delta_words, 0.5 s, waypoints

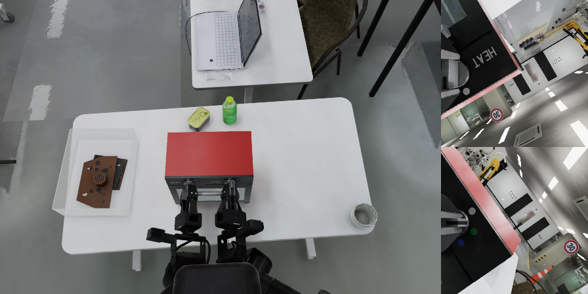R 5 1072 392, -2 -1 100, 81 58 2, 10. L -124 1072 385, -1 0 100, 51 -86 1, 34. Camera 1329, -2 89 45, 100 2 0

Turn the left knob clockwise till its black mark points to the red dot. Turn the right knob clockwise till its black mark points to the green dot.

R right 0 tipleft 23 open 12 L away 1 tipleft 45 close 34
